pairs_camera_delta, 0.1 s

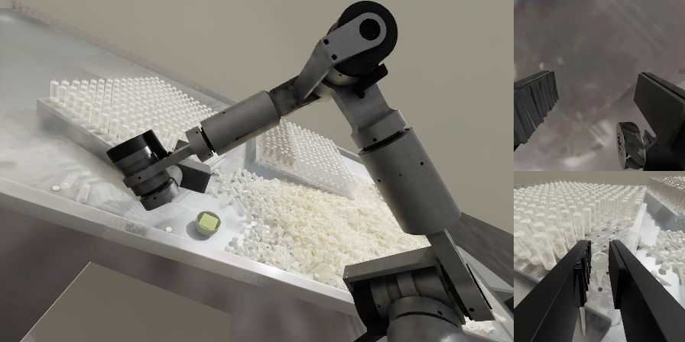R -196 -32 621, -21 -22 95, 91 32 27, 17. L -767 659 169, -57 54 62, 71 -6 70, 72. Base. Head -46 41. Camera 478, 41 -77 -49

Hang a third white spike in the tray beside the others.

R: position x=-2 y=+6 z=+2 grip=-5 | L: position x=+0 y=+0 z=+0 rotation rx=+0.0 ry=+0.0 rz=+0.0 | base forward=+0 left=+0 turn_left=+0.0 | head pan=+0.1 tilt=-0.1
